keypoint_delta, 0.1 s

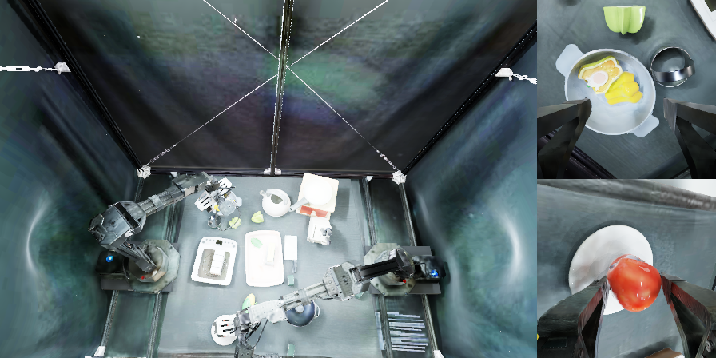R -120 1218 6, -50 84 -22, -84 -53 -11, 47. L -164 1138 463, 12 99 -1, -72 8 -69, 62. Camera 1259, 3 89 45, 100 -3 0

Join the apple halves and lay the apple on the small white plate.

R501499498496498500508506501 L496510501496500494502502500
